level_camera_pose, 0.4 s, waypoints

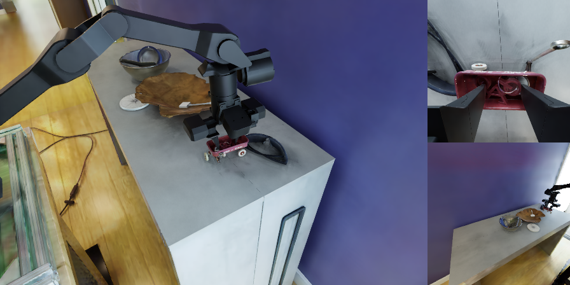R 13 410 494, 3 100 1, -91 3 -42, 42. Camera 454, -3 64 77, 100 4 0
R503603373503600501409503458042

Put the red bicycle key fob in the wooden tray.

R501600373502600501409502458043
